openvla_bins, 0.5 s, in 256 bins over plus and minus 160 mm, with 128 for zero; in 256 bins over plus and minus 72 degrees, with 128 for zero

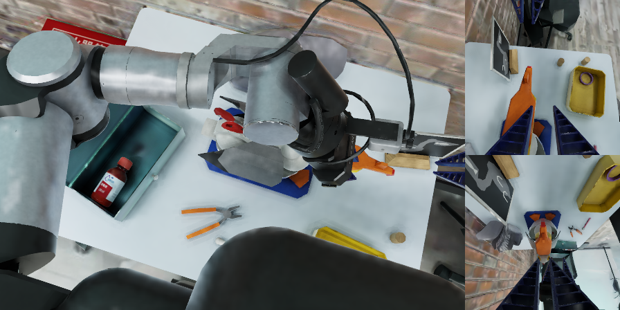R 350 23 652, -61 0 79, -32 92 -25, 16. L 212 23 678, 61 37 70, -22 93 -30, 31. Camera 872, 0 -26 -97

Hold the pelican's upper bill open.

128 128 128 128 128 128 40 146 116 136 130 137 133 81
